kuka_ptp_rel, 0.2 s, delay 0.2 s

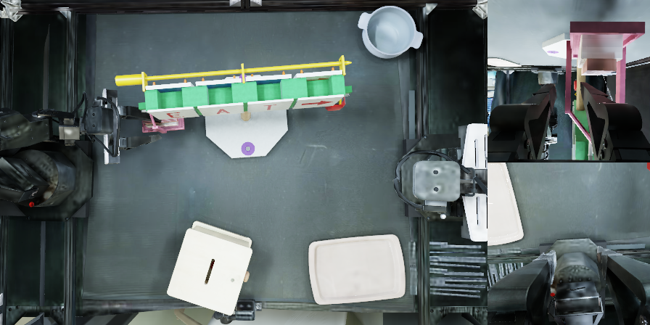R joints 2 -43 22 0 96 3, -5 -295 308, 0 23 -97, 100 -1 0, 37. L joints 50 -16 75 65 -48 -31, 108 193 108, 3 -91 -42, 100 4 -1, 27. Camera 4 -9 862, 4 1 -100, 0 -100 -1

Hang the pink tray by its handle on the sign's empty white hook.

R: GRIP(37.6)
L: PTP_REL {A1 2.35, A2 -2.17, A3 0.50, A4 4.14, A5 -0.59, A6 -2.81}
L: GRIP(27.7)
